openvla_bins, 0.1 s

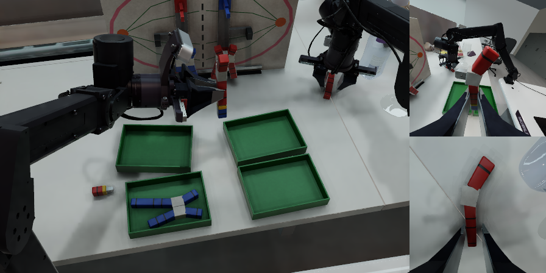R 308 -121 976, 5 55 84, 95 23 -21, 28. L 23 -79 690, 98 -4 19, 17 61 -77, 16. Camera 715, 0 -61 -79

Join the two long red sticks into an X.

128 128 128 128 128 128 73 127 129 127 128 128 128 0
